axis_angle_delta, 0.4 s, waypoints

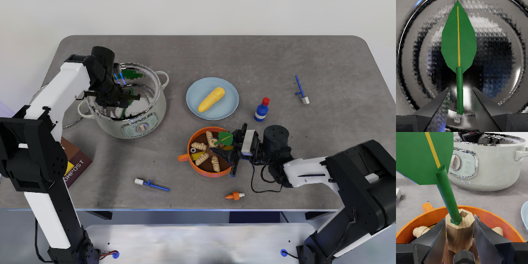R 300 -48 95, 31 92 -23, 95 -32 0, 27. L 454 256 87, 23 -4 -97, -13 -99 1, 24. Camera -3 3 739, 47 0 -88, -2 -100 0

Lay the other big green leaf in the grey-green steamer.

right position: 0.0 0.0 0.0; gripper: 0.0
left position: -0.6 -1.0 5.8; rotation: -0.27 -0.78 -0.57 3.7; gripper: 2.6
